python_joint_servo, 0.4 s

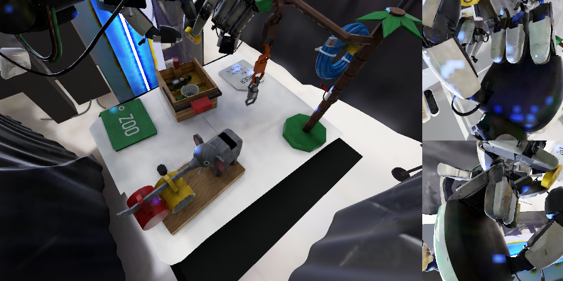R joints -18 -51 51 -66 53 -42, 356 -9 221, 23 51 -82, 15 -86 -49, 26, tips 14 98 77, 16 45 81, 15 73 13, 34 72 4, 50 73 -9. L joints 45 -59 42 -17 -69 49, 369 4 212, -17 -99 -3, 86 -16 49, 27, tips 36 -102 67, 34 -47 69, 19 -73 9, 32 -72 -5, 47 -70 -19. Camera 668 -182 402, -41 33 -85, 60 80 2
right.servo_j([-0.319, -0.892, 0.897, -1.149, 0.933, -0.727])
right.gripper.move(0.026)
right.move_thumb(0.014, 0.098, 0.077)
right.move_index(0.016, 0.045, 0.081)
right.move_middle(0.015, 0.073, 0.013)
right.move_ring(0.034, 0.072, 0.004)
right.move_little(0.050, 0.073, -0.009)
left.servo_j([0.781, -1.025, 0.731, -0.292, -1.197, 0.847])
left.gripper.move(0.027)
left.move_thumb(0.036, -0.102, 0.067)
left.move_index(0.034, -0.047, 0.069)
left.move_middle(0.019, -0.073, 0.009)
left.move_ring(0.032, -0.072, -0.005)
left.move_little(0.047, -0.070, -0.019)

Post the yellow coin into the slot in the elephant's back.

right.servo_j([-0.341, -0.933, 0.931, -1.134, 0.932, -0.759])
right.gripper.move(0.032)
right.move_thumb(0.014, 0.097, 0.077)
right.move_index(0.016, 0.046, 0.081)
left.gripper.move(0.000)
